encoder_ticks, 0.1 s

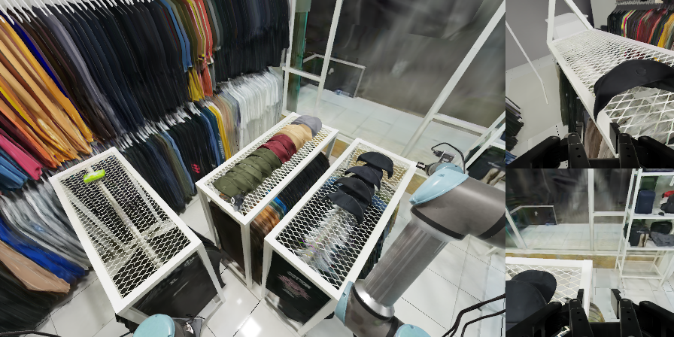R joints 48 -57 100 -184 -84 -183, 699 -752 174, 65 -44 -62, -57 -82 -2, 41. L joints 229 -66 147 -222 -102 205, -427 619 82, -43 66 -62, 89 40 -20, 41. Camera -61 62 955, 69 4 -72, 4 -100 -2
2599,1395,3182,-44,1091,-33,41,4652,1299,3724,-483,886,4376,41

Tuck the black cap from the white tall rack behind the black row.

2599,1395,3182,-44,1091,-33,40,4629,1383,3665,-511,905,4361,40
